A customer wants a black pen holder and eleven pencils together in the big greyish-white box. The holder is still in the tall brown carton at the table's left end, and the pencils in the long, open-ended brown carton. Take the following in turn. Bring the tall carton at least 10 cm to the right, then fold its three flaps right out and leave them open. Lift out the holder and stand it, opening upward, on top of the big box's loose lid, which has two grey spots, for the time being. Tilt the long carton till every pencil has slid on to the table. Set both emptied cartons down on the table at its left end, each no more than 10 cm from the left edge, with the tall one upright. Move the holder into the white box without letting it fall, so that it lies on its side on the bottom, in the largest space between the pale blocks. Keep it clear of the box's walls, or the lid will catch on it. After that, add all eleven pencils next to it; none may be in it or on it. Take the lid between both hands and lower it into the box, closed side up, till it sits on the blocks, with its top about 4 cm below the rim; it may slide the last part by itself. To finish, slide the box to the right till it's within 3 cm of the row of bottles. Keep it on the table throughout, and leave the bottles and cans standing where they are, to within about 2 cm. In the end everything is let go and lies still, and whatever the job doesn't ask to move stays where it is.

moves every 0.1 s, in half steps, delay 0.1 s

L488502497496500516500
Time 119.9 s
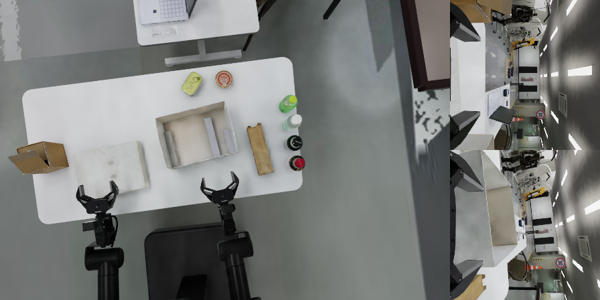C587 R494804248478506597597511521107e520780111 L382794240485492599599501515107e398782101

L474504495492498531500
L465504492490496537500e427490488
L467504492490496537500e415486488
L475504493490500539500
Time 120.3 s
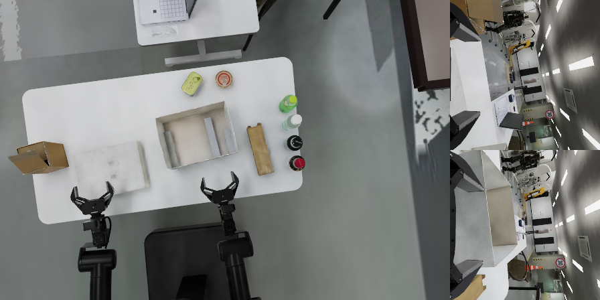C587 R494804248478506597597511521107e520780111 L376795239484494599596522517107e390781100

L477506493490500537500
L473504493490500537500e440482493
L469504492490498537500e438480493
L473504493490500537500
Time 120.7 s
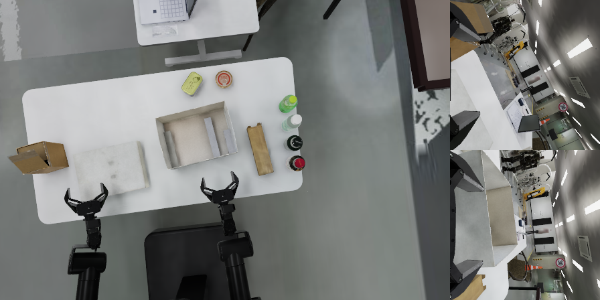C587 R494804248478506597597511521107e520780111 L370796238484497599586549515107e378778098

L475506493490498535500
L471506493490498537500
L470504495490498537500
L470506495488498537500
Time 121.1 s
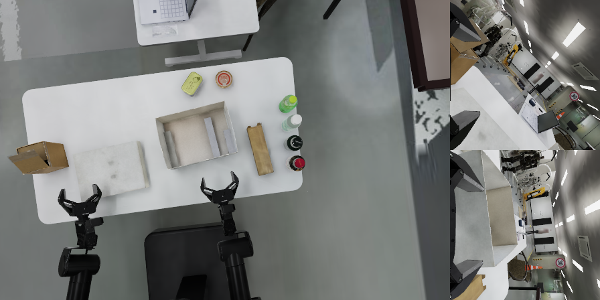C587 R494804248478506597597511521107e520780111 L364797237483501599569571511107e370775097

L472506495488500535500
L475506493488500535500
L475506493488498537500
L474508495488500537500
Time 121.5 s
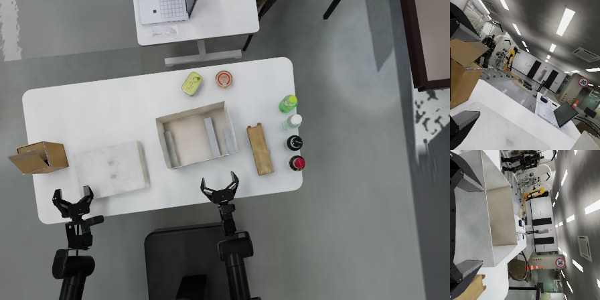C587 R494804248478506597597511521107e520780111 L358798235481504598547588505107e365772097

L474508497486500535500
L472510497486498535500
L476506497488500535500
L474508497486500537500
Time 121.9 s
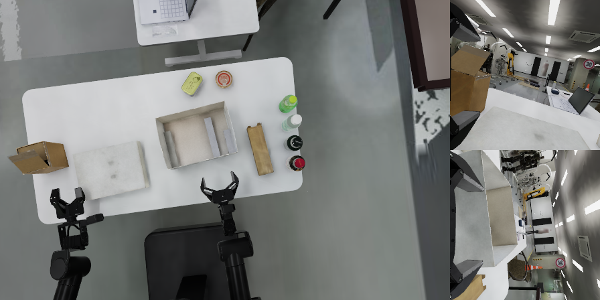C587 R494804248478506597597511521107e520780111 L352800235479509597523597496107e359769098

L472508497486500537500
L474508497486500535500
L474510499484498534500
L474510499484500534500
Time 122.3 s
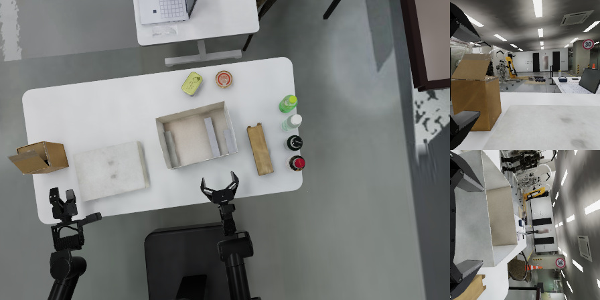C587 R494804248478506597597511521107e520780111 L346801234475513596496599486107e354766099

L476510501486500535500
L474510501486500535500
L475512503484500534500
L473512503484500534500
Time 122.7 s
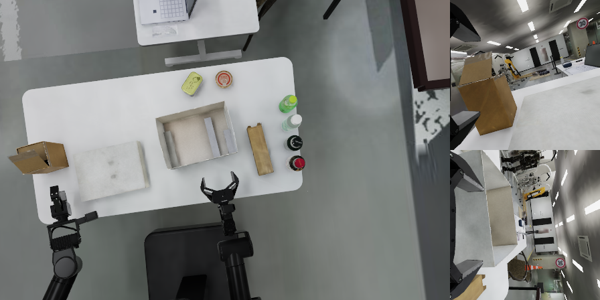C587 R494804248478506597597511521107e520780111 L340804234471517594472592475107e350764102

L475512505486502535500
L475514507486502535500
L475516507484502534500
L477516509484502534500
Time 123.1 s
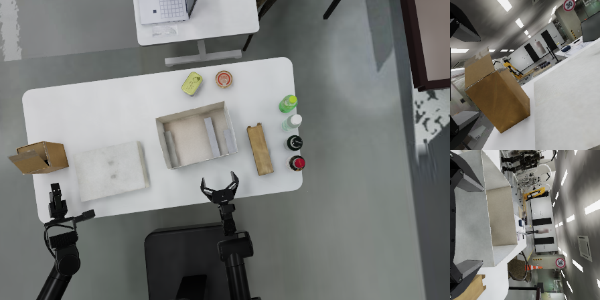C587 R494804248478506597597511521107e520780111 L335806235467520592449579465107e347761106

L477516511484504534500
L478518514484504534500
L476518513484504534500
L478522516484504534500
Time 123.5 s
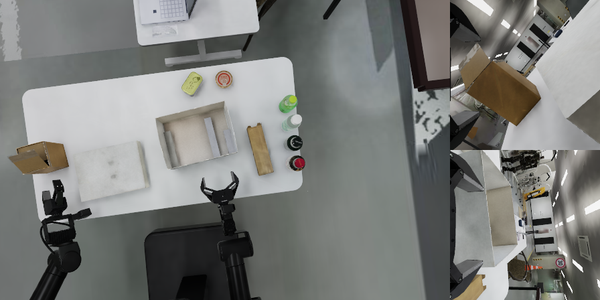C587 R494804248478506597597511521107e520780111 L330810236464522591430559458107e344760111

L478522518482506534500
L479522522482506534500
L477520524484506534500
L488512515490502519500
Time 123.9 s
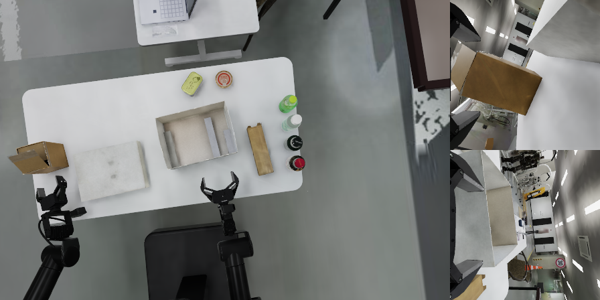C587 R494804248478506597597511521107e520780111 L326815240462524589417533456107e344759116

L491512511492502515500
L492514513490504521500
L486516513488504521500
L495506509495502509500
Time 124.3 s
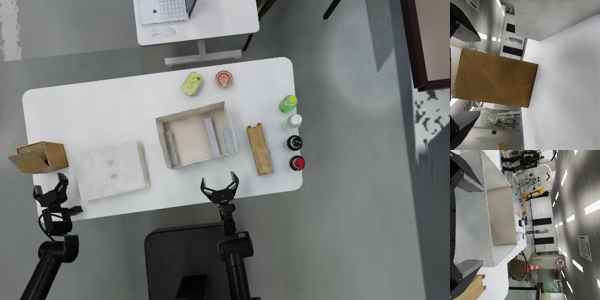C587 R494804248478506597597511521107e520780111 L324818242460525588412517456107e344760120

L493506507497502510500
L495510507495502511500
L493510509492502513500
L495508509492502513500
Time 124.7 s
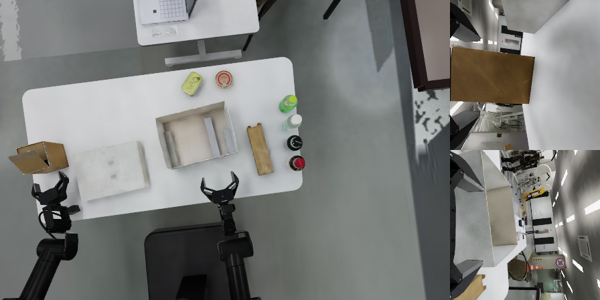C587 R494804248478506597597511521107e520780111 L322820244459525588410508456107e344760122

L493510509492502513500
L497506506495502507500
hold
hold
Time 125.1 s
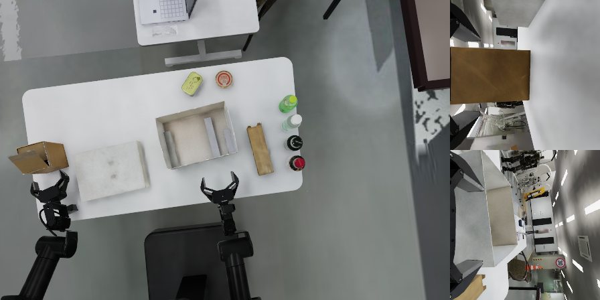C587 R494804248478506597597511521107e520780111 L321821245459526587410500457107e344760124

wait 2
L494500515
L489500529502502500500
L490498531
L491498523
